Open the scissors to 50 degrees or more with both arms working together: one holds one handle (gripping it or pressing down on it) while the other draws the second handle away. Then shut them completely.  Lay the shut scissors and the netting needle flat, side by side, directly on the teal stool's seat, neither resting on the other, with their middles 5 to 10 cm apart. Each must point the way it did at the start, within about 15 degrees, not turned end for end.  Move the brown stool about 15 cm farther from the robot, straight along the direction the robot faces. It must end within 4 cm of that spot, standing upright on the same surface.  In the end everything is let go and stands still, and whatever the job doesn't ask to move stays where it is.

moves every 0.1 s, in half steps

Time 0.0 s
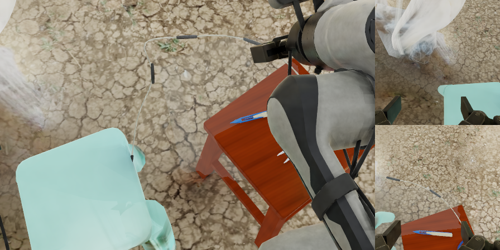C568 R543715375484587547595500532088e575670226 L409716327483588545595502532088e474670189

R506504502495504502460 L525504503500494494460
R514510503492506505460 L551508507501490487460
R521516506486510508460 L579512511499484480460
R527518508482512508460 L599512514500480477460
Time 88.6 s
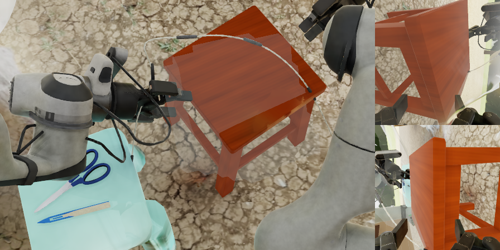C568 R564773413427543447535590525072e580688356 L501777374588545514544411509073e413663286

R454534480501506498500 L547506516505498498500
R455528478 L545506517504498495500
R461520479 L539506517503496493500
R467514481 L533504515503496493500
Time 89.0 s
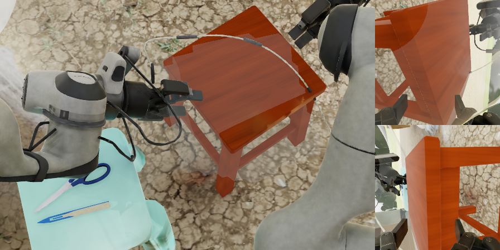C568 R560777411426542447535591523072e578686356 L506778375588546514545411508073e414665289

R470512482 L527504514503496493500
R472512483 L525504514502496494500
R474512484 L525506512504496495500
R478512485 L522506510504496495500
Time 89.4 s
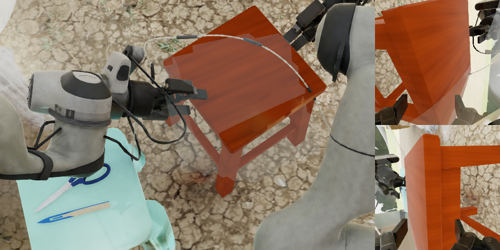C568 R557778410426542448536591523072e577685355 L509779376588546514545411508073e413666291

R480510486505500498486 L520506510504498495486
R482510487505500498486 L518504509504498495486
R483508489507500498473 L515504510504498495473
R486506491506500500486 L512504509504498495486
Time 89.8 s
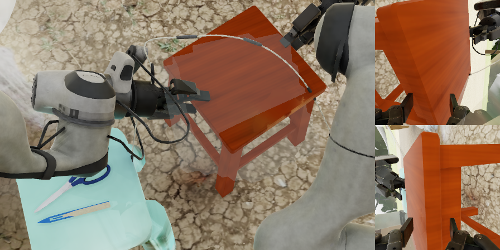C568 R556779409426542448536591522051e576684355 L510779376588546514545411508051e413667292

R488506491506500500487 L510504508504498495487
R490506492506500500500 L510504508504498495500
R490506492507500498500 L510502508504498495500
R492504493506498500500 L509502505504498495500
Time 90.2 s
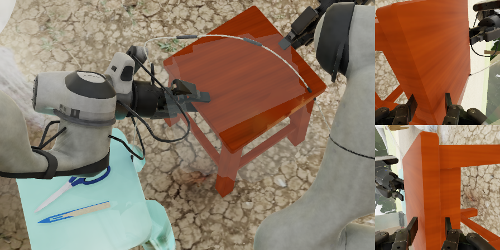C568 R555779409426543448536590523044e576683355 L510779377588545515544411508045e413667292

R494500493 L507500505
R497500497 L505500504
L503498503
R503504499
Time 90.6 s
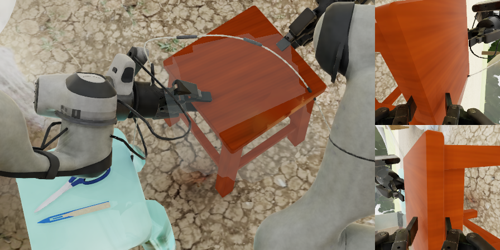C568 R554779408426544449536590525044e575681354 L511780377589543516543410507045e412669293

R504504500499500497460 L499498502500500500460
R504504500499500497460 L500498500500500500460
R504502500498500499460 L500496500500500500460
R503498499498498499466 L504492500500500500463
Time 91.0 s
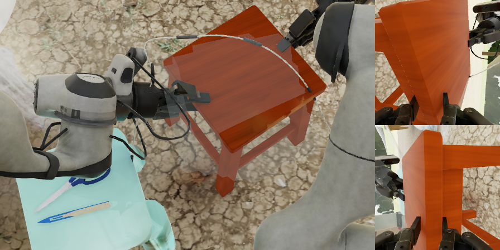C568 R554780408426544450536590525035e575681354 L511780377589543516543410508038e412669293

R503498499498498499466 L504492500500500500463
R503498497498498499466 L504492500500500500463
L504492500
L504492500
L504492500
L504492500
L504492500
L504492500
L504492500
L504492500
L504492500
L504492500
L504492500
L504492500
R501482498 L504484501
R498466499 L504474501
R499450497 L506464502
R501436498 L507452503
R511428498 L518448503
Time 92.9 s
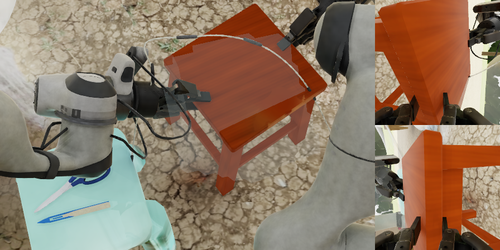C568 R555778409426545450536589526035e575680353 L511779378589543517542410507038e412669293

R520428497 L526448499
R517438494 L524456498
R520450493493498502490 L527464497
R520460493493498502490 L527472497
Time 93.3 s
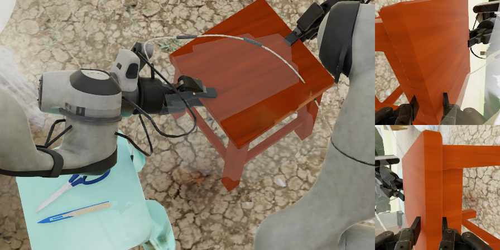C568 R558774409426546451537589527035e576678351 L515776378589542517542409506037e413668293

R519464494493498502490 L527478497
R519466494493498502490 L527480497
R514466497493496502490 L522480500
R513466499493496502490 L522480500
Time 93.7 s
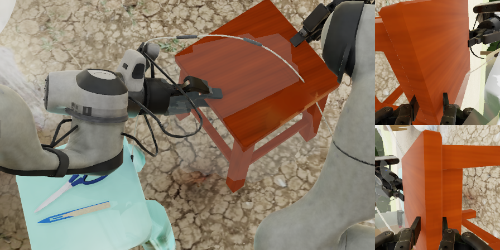C568 R561774408426546451538589527035e577678351 L517775378589542517542409506037e414668293

R513466501493496502490 L521482502
R515468501492496503490 L523482502
R513468501492496503490 L520484503
R508470501494496504490 L516484504
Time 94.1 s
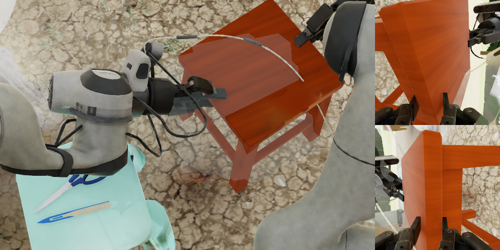C568 R563773408426546451538589527035e578678351 L519775377589542517542409506037e414668294

R504470501494496504490 L511484504
R501470503492496503490 L509484505
R499470502492496503490 L507484505
R499470502492496503490 L507484505
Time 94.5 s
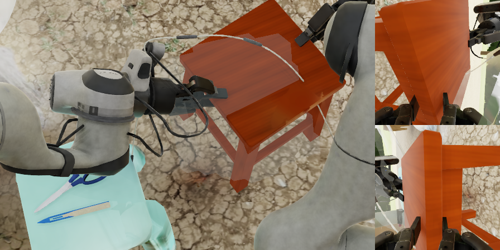C568 R563773408426546451538589527035e578679351 L520775377589543517542410506037e415668294

R499470502492496503490 L507486505
R498472499492496503490 L506488502
R499472497492496503490 L506488502
R497474497492498503490 L504490501
